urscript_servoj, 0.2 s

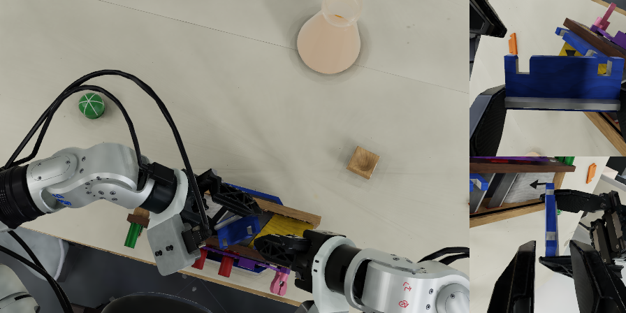R joints -46 -85 8 -29 13 -46 63, 187 -66 231, 17 71 -69, -21 71 68, 21. L joints -72 65 -49 -26 -21 -12 -50, 210 -21 192, -4 -78 -63, -35 60 -72, 65. Camera 102 -44 918, 25 6 -97, 22 -98 0
servoj([-0.7962, -1.4919, 0.1391, -0.5056, 0.2257, -0.8055, 1.1080]) # right
rq_move(190) # right
servoj([-1.2497, 1.1425, -0.8627, -0.4598, -0.3579, -0.2111, -0.8712]) # left
rq_move(55) # left

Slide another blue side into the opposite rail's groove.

servoj([-0.7990, -1.4877, 0.1450, -0.5089, 0.2240, -0.8000, 1.1069]) # right
rq_move(179) # left
